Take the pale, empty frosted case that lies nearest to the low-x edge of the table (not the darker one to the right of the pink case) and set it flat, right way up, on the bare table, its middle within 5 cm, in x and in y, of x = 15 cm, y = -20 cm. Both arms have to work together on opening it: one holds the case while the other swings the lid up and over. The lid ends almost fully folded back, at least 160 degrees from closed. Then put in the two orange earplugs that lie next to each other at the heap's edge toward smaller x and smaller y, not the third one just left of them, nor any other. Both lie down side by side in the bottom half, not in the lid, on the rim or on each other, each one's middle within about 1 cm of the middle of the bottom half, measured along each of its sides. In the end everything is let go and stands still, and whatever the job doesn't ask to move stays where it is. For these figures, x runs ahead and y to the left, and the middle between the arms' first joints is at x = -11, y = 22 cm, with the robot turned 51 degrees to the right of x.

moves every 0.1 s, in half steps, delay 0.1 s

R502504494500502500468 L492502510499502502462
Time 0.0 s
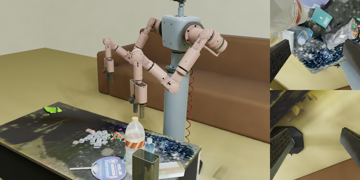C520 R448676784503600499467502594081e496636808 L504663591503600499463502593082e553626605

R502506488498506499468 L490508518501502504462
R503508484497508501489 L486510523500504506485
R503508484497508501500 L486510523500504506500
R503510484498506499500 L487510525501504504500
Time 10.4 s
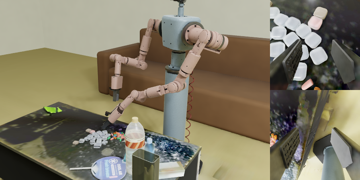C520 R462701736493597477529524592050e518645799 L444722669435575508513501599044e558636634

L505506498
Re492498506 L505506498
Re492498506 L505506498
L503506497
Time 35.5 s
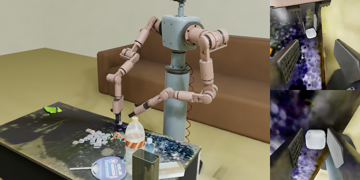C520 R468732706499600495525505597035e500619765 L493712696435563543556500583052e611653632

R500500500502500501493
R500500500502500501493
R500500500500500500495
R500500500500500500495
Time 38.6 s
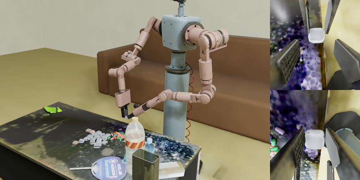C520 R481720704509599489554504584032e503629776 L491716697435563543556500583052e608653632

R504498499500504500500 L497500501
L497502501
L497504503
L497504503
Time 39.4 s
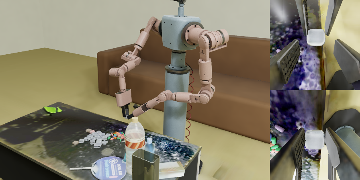C520 R483719704509599489556504583032e503629777 L491717698436563544557501582052e607653633

L497504503
L497502503
L497502501
Le495500490
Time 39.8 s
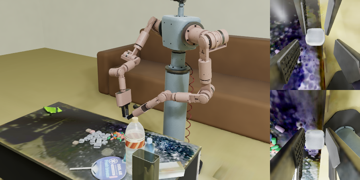C520 R482719704509599489556504583032e502629777 L490718699436563544557500582052e607653633

Le495500490
hold
hold
hold
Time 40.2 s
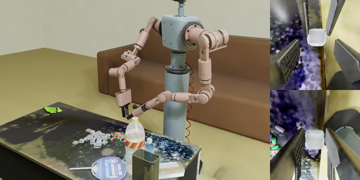C520 R482719704509599489556504583032e502629777 L490718698435563543556500583052e606653632

L497504501500500500492
L497506501500500500492
L497506503
L497506503
L497506503
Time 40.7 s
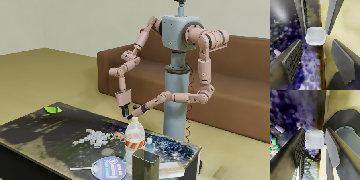C520 R482719704509599489556504583032e502629777 L490719699436563544557500582045e606653633

L497506503
L497504503
L497504501
L497504501
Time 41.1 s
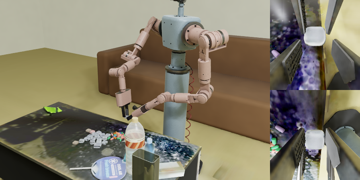C520 R482719704509599489556504583032e502629777 L489720700436563544557500582045e605653633

L497504501
L497502503
L497504503
L497504501
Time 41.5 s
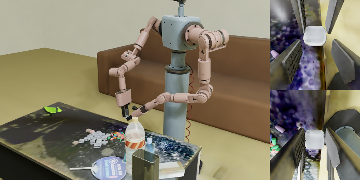C520 R482719704509599489556504583032e502629777 L489721700436563544557500582045e604653634

L497504501e493500491
L497504501e493500491
L497504501
L497504501
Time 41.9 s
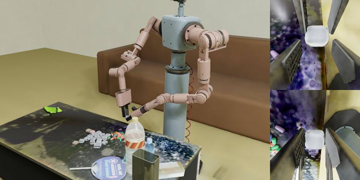C520 R482719704509599489556504583032e502629777 L488722700435563543556500583045e603652633

hold
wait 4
L499500502
L497502501
L497504501
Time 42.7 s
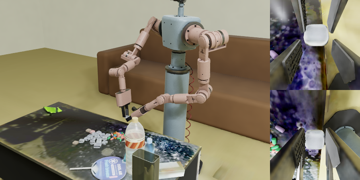C520 R482719704509599489556504583032e502629777 L488723700436563544556500583045e603652633

L497504501
L497504501
L497502501500500500495
L500500500500500500495
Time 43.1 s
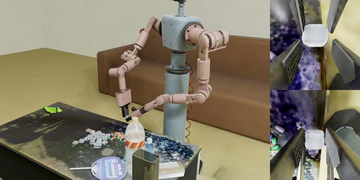C520 R482719704509599489556504583032e502629777 L487723701436563544557500582043e602652634

L500500500500500500491
L500500500500500500491
L500500500500500500491
L500500500500500500491
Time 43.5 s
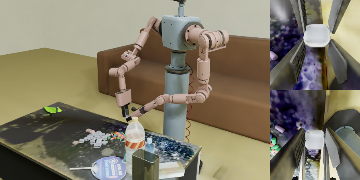C520 R483719704509599489556504583032e502629777 L487723700436563544556501583034e602652634

L501500498500500500495
L500500500500500500495
L500500500500500500495
L500500500500500500506
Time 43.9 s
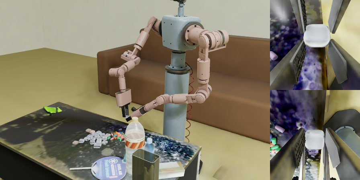C520 R483719704509599489556504583032e502629777 L487723700436563544556501583034e602652634

hold
hold
R500500500494500492500
R500500500490500486500
R499498502488500481500
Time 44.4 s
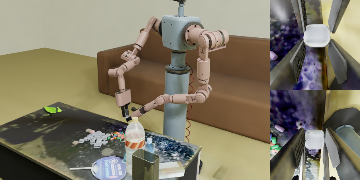C520 R483719704513598486556504582032e502629778 L487724700436563543557501582034e602652634

R499498502484500478500
R497498501483500475500
R497498501485502476500
R496498501488502481500
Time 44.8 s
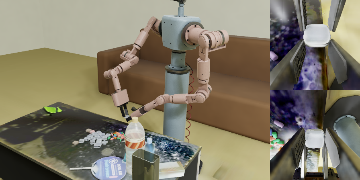C520 R482719704528593476557504582032e498628780 L487723700435563544557501582034e602652634

R497498501489502483500
R499500502493502489500
R500500500
hold
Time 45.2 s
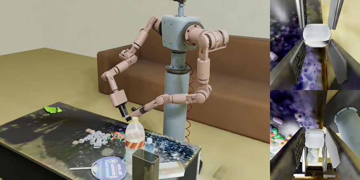C520 R482719704537588470557504582032e496626780 L487723700435563544557501582034e602652634

hold
hold
R500500500500500500514
R500500500500500500511
